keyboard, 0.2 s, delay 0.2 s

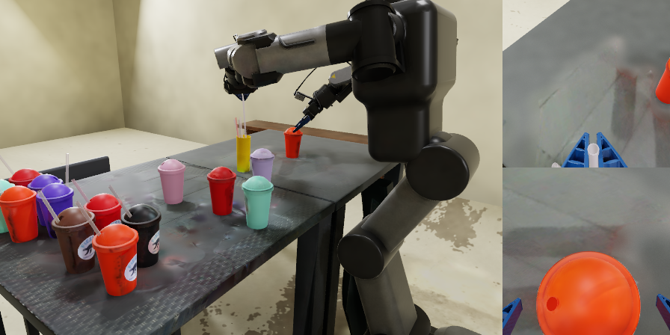R 207 323 1621, -65 75 13, 19 0 98, 100. L -30 169 1424, 6 58 82, 100 -7 -2, 5. Camera 459, 0 30 95, 100 -1 0

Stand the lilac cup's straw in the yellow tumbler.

R> a1 f3 L> f11 x5
